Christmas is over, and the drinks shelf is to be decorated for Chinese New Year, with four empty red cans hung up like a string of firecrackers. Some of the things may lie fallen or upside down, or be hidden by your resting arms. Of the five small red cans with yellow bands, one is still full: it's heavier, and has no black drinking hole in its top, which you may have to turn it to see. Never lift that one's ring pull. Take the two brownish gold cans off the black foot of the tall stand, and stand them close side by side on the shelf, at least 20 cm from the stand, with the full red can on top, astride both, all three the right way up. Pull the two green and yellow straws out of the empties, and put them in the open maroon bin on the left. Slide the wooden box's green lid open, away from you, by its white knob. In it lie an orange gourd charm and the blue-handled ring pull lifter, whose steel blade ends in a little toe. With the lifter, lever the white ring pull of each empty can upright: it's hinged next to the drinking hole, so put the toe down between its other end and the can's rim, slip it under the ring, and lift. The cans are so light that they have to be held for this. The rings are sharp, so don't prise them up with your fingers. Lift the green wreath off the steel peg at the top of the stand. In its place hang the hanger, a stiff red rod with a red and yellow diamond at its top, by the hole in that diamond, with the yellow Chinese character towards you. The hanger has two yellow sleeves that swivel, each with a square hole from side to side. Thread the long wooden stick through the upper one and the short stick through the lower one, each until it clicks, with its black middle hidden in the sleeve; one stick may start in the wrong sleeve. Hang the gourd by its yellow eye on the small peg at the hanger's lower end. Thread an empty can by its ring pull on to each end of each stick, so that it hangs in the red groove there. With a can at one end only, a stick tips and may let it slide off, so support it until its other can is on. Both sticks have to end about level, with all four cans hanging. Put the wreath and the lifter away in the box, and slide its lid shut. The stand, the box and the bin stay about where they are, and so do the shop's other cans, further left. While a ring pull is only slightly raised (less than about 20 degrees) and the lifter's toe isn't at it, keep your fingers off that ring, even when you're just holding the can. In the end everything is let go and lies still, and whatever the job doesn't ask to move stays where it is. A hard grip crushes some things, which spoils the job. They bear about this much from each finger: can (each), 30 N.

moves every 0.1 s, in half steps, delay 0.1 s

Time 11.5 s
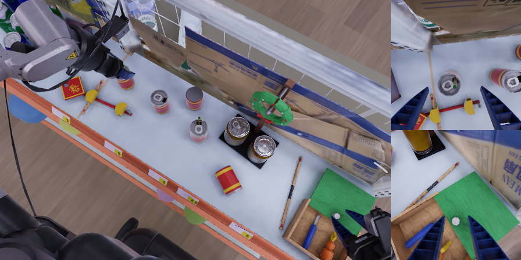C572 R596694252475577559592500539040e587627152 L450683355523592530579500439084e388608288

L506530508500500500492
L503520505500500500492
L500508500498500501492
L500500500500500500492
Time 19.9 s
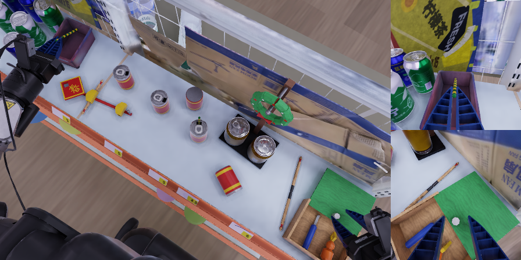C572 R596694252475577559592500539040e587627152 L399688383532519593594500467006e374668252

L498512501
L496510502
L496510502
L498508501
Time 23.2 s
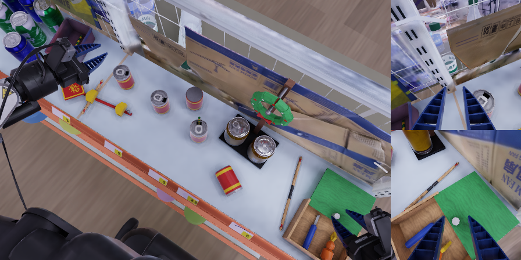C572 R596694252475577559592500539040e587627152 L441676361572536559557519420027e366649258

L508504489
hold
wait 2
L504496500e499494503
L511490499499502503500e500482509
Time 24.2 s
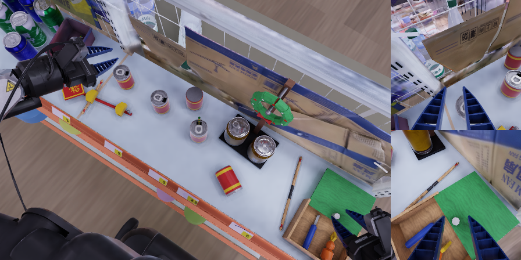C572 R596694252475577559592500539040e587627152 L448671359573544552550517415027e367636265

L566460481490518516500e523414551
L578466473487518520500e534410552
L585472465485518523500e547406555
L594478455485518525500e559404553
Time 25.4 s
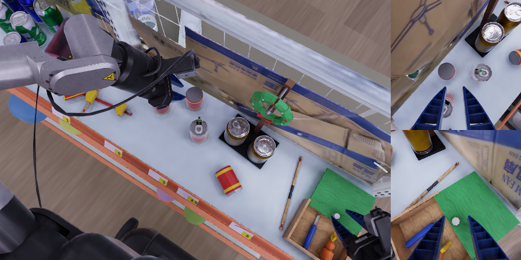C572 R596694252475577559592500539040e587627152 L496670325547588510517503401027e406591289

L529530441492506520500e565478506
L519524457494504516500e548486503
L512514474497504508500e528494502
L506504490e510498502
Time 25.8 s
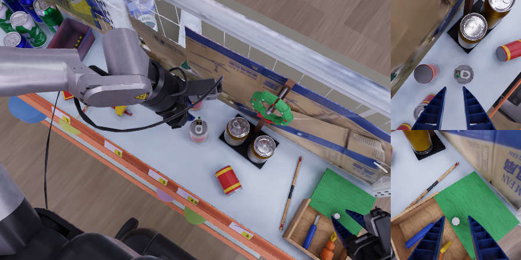C572 R596694252475577559592500539040e587627152 L500675316538593505513500401027e416587290

hold
hold
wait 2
L504512498500500500512
L509524500500500500512
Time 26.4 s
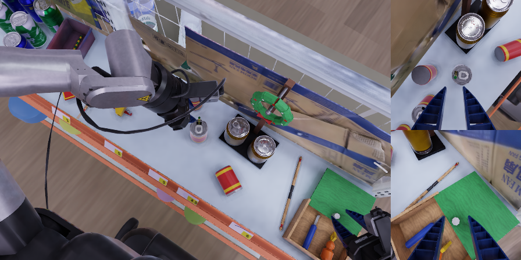C572 R596694252475577559592500539040e587627152 L501675315538592505513500401032e418587290

L507530501499500503508
L508530503
L506518504
L504518505
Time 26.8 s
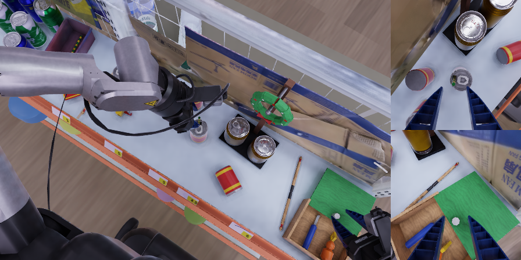C572 R596694252475577559592500539040e587627152 L503681315537593504512499401039e421588292

L509522505
L509530505
L509530505
L504518505
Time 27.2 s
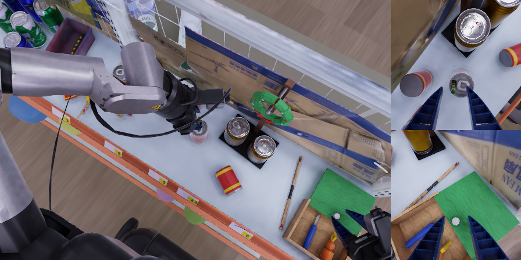C572 R596694252475577559592500539040e587627152 L505686315537593504512499401039e424589293

L502506504502498499495
L500500504502498499495
L498500501500500500492
L499500503500500500492
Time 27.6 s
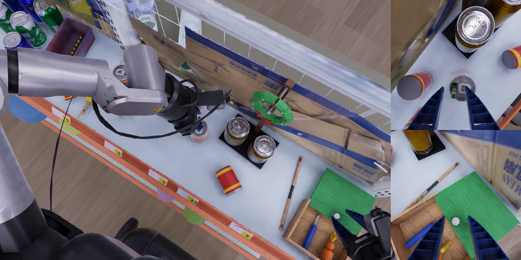C572 R596694252475577559592500539040e587627152 L505687315537593505513500401033e425589293

L501498502500500500492
L501498502500500500492
L500500500500500500492
L500500500500500500492
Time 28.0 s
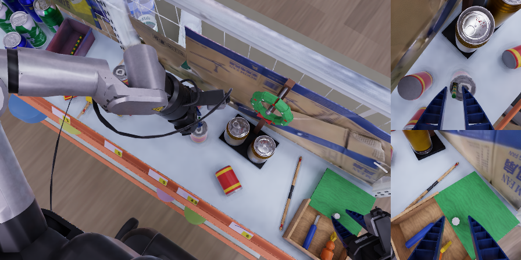C572 R596694252475577559592500539040e587627152 L505686316537593505513500401021e425589293

L500500500500500500492
L500500500500500500492
L500500500500500500493
L500500500500500500494
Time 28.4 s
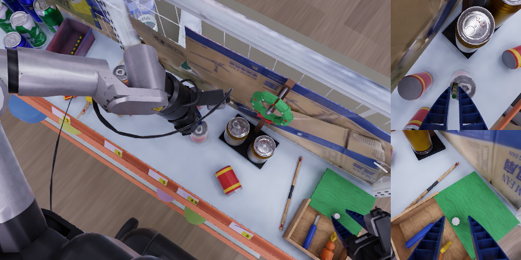C572 R596694252475577559592500539040e587627152 L505686316537593505513500401010e425589293

L500500500500500500495
L500500500500500500495
L500500500500500500495
L500500500500500500495
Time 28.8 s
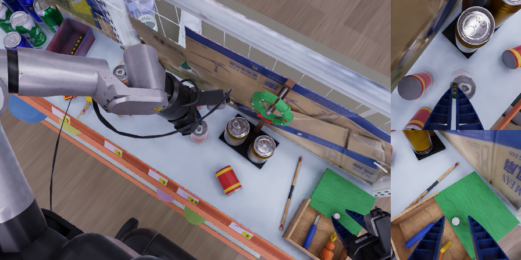C572 R596694252475577559592500539040e587627152 L505686316537593505513500401005e425589293

L500500500500500500495
L500500500500500500506
L500488500
L500476500
L503466501
L504466503
L504468503
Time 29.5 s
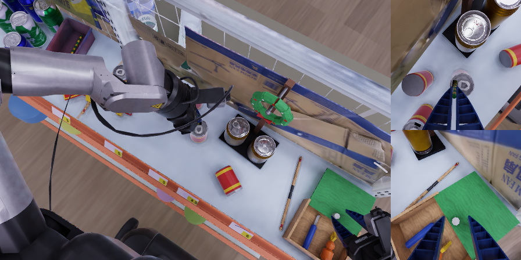C572 R596694252475577559592500539040e587627152 L505682315537593504513499401005e424588292

L503468501
L503470501
L503470501
L503470501
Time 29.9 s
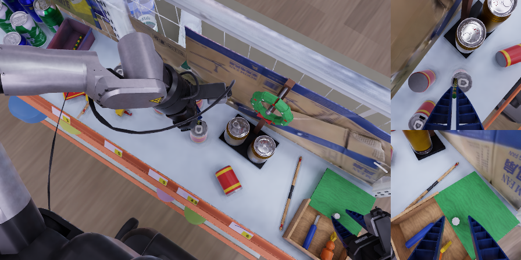C572 R596694252475577559592500539040e587627152 L505676315537593504513499401006e422587291

L503466501
L504466503
L504466503
L503468501
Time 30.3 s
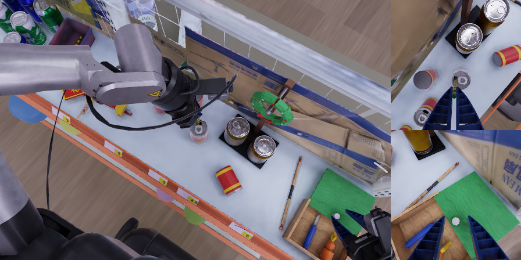C572 R596694252475577559592500539040e587627152 L505670316537593504513499401006e421586290

L503472501
L503482501
L501492502
hold
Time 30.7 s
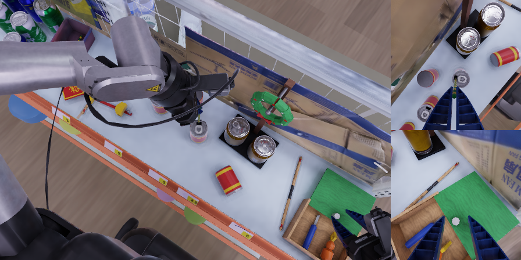C572 R596694252475577559592500539040e587627152 L505667316537593504513500401006e420585289

hold
L500496504501500497500e494502501
L494490519503498492500e479506502
L485484538504496485500e459514502
L472478558503494479500e438522501
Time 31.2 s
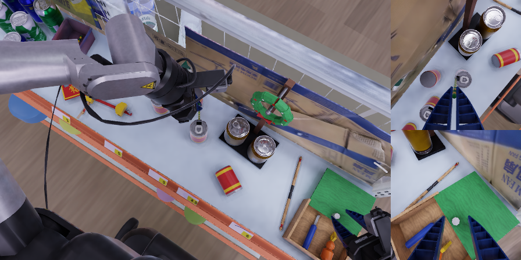C572 R596694252475577559592500539040e587627152 L504665319542590506514500401006e415587289

L459474576507492472500e421532498
L443474588508488467500e408544494
L426476594510484466500e399554485
L409482597513482467500e397562476
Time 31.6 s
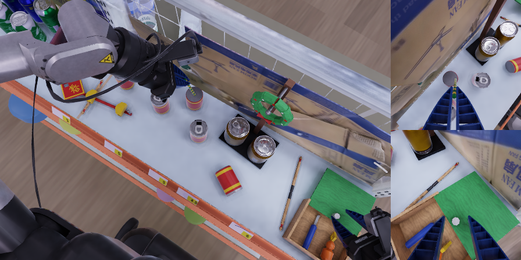C572 R596694252475577559592500539040e587627152 L493659336561578515521503402006e398595287

L394488598517480467500e399572467
L379498594517474467500e400580455
L368508584518472469500e409584444
L360520573519470475500e418584437
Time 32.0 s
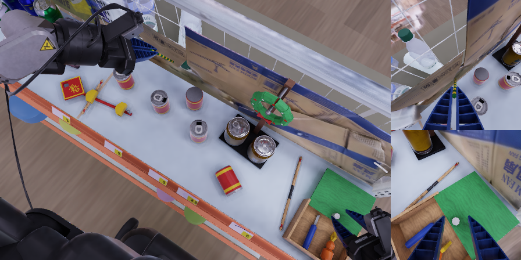C572 R596694252475577559592500539040e587627152 L470657356572559536537510408006e379610279

L365528557518470478500e433588435
L370532543517472481500e445582433
L379538530514474484500e460574435
L392540519510474488500e471566441
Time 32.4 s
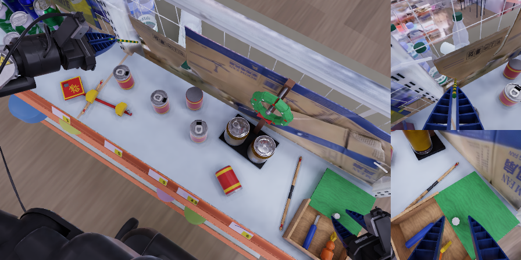C572 R596694252475577559592500539040e587627152 L443663365570543557556515419006e367626267

L411538510507478492500e479554448
L436530505506484495500e488540461
L462520500504490498500e493522477
L485510501e497508490
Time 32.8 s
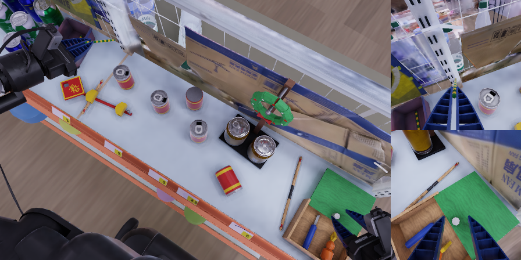C572 R596694252475577559592500539040e587627152 L429669367564538567566516427006e364634258

hold
hold
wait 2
L475500517505492493500e499522494
L414512553513470480500e505566482
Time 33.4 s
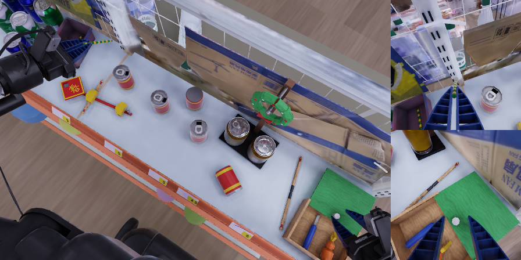C572 R596694252475577559592500539040e587627152 L427669368564536568568517428006e365640257

L354552580515446466500e516614474
L349608573508436463500e539642479
L392648548499444467500e553634490
L456620524497468479500e547590500
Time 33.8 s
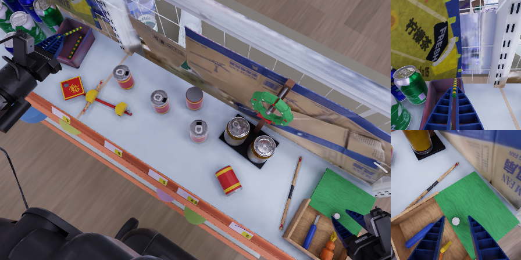C572 R596694252475577559592500539040e587627152 L399688382537519591592504462006e369658253

L491554509495488489500e524538504
L502506504
hold
hold
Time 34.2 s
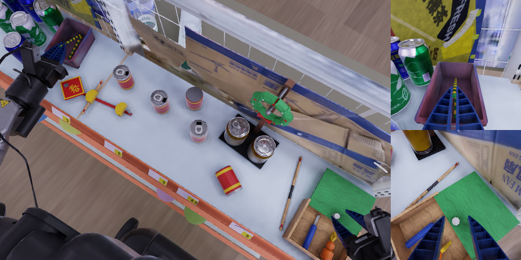C572 R596694252475577559592500539040e587627152 L398695383532519593594499467006e373666253

hold
hold
L500500500502500499523
L500500500502500499523
L498500501500500500514
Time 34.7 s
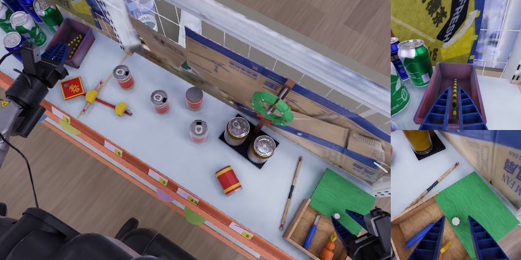C572 R596694252475577559592500539040e587627152 L398695383533519593594498467026e373667253

hold
hold
L499504498
hold
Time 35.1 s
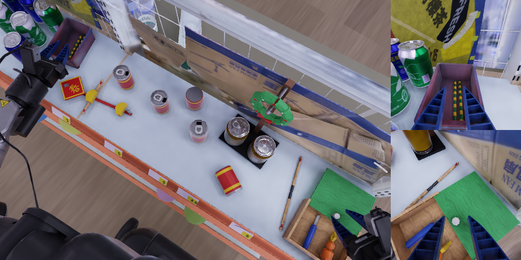C572 R596694252475577559592500539040e587627152 L398695383533519593594499467027e373667254

hold
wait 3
R498498501e499496498
R493492503e499490498
R485484505502500504500e499480498
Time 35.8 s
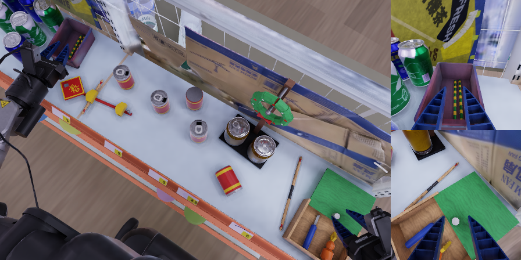C572 R596693252476577559592500538040e587625152 L398695383533519593594499467027e373667253

R478476509504498505500e500470500
R474470510504498505500e498462501
R468466511503498507500e497454504
R464462513503498507500e497448508
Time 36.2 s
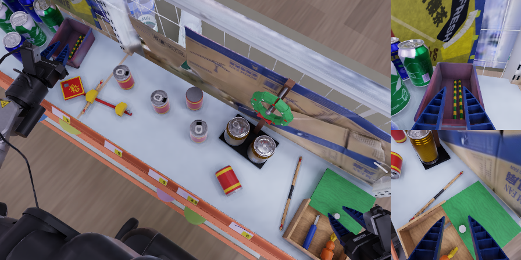C572 R590686255471573562592503539040e586619152 L398695383533519593594499467027e373667253

R460462515502500508500e494442510
R457462516501502511500e492436515
R455466517499504512500e489432519
R455470517498506510500e485428523
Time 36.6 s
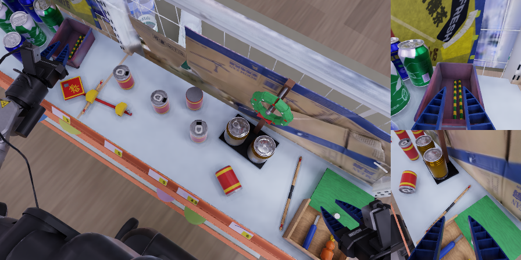C572 R582679258466570563592510537040e585606155 L398695383533519593594499467027e373667253

R457468521498510510500e480422527
R457474521497512512500e475410539
R462496514487516511500e471414550
R470508508485520510500e470428548
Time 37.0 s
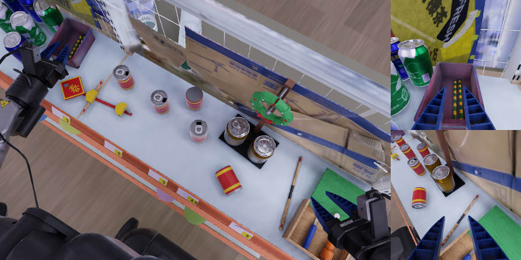C572 R574673263467568565594519528040e580593161 L398695383533519593594499467027e373667253

R478510509486522507500e466434550
R486522503485524505500e465438552
R494530496481526502500e463444556
R502540486478530500500e459450558
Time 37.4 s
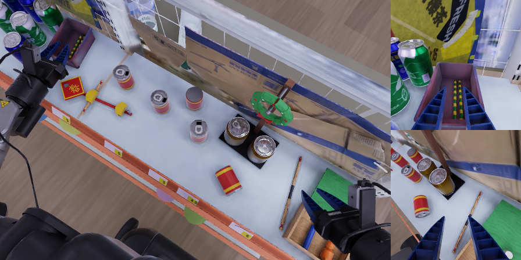C572 R571675265475573564596525508040e574580172 L398695383533519593594499467027e373667253

R508544480477530498500e458454560
R514548469475530494500e458462560
R521550461474530493500e457468559
R522548454476530492500e459474558
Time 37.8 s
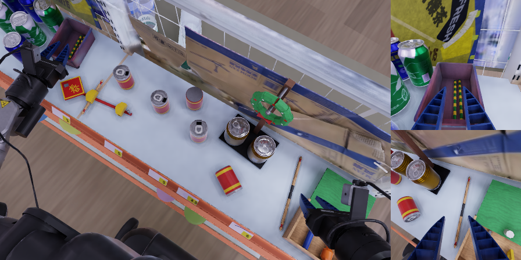C572 R573684261491583555596522482040e565572183 L398695383533519593594499467027e373667253

R527546449475528490500e460480555
R526542443474526488500e463484551
R525534446477524489500e465488546
R521528447480522490500e468492540
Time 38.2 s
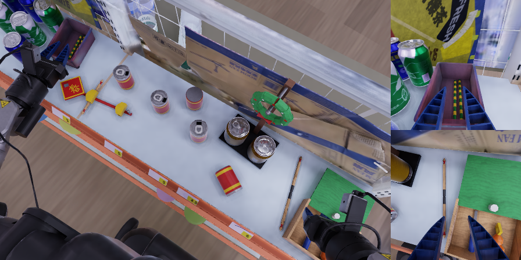C572 R579692251507591541592511461040e558568193 L398695383533519593594499467027e373667253

R521524452484518490500e475496535
R517518456487514491500e480498527
R512514465488512494500e485498520
R507508479492506497500e491500513
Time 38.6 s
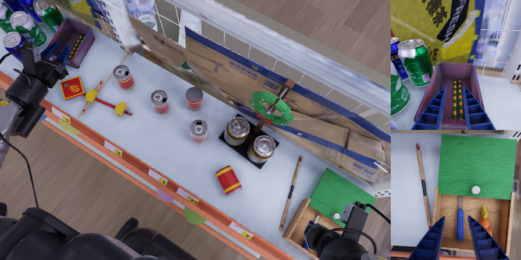C572 R582695243516594531587501450040e554567199 L398695383533519593594499467027e373667253

R504504489e497500504
R502502495
R501500497
hold
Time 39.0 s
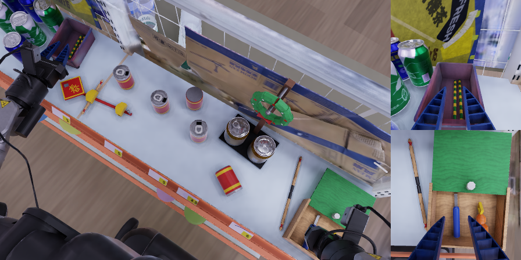C572 R583696242517594530587500450040e554567200 L398695383533519593594499467027e373667253

hold
R500512500500500500494
R500524500500500500494
R496532500
R494532501
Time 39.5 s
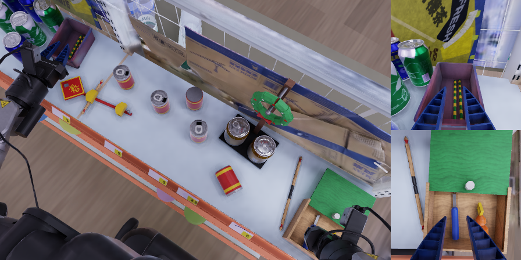C572 R583699241518594529587499450035e558570199 L398695383533519593594499467027e373667253

R494522501
R496522500
R498526501
R496530502
